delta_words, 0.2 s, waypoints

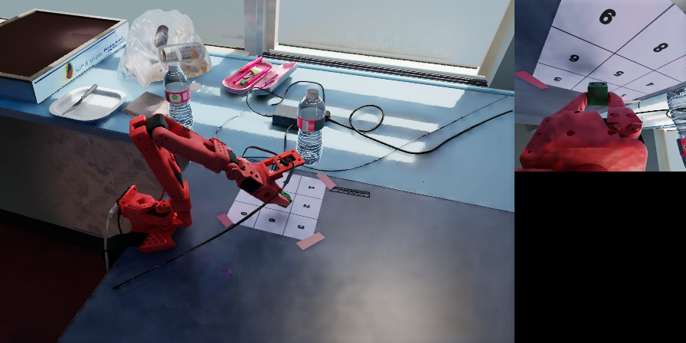R 57 495 507, 66 73 18, -27 1 96, 21. Camera 529, 1 65 76, 100 -1 0

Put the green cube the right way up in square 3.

R left 1 down 4 near 8 tipaway 3 cw 1 tipright 10 close 12
